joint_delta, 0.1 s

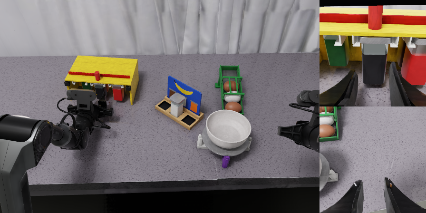R joints -25 45 -50 15 54 -18, 232 -351 186, 73 -14 -66, -18 -98 0, 23. L joints -11 112 -50 -5 -48 2, 506 209 44, 98 -11 -16, -11 -99 0, 42. Camera -251 0 726, 72 0 -69, 0 -100 0

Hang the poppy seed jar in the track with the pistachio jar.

R500500500500500500501 L501505491506503497499
